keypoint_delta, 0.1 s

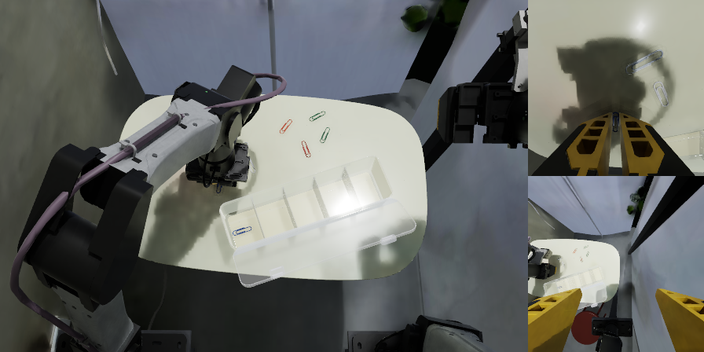R 267 552 269, -2 88 47, 100 2 0, 94. L -85 841 292, -3 100 -1, 99 3 -11, 7. Camera 853, -1 94 33, 100 1 0

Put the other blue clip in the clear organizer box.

R500500500 L507460494499500507514501514
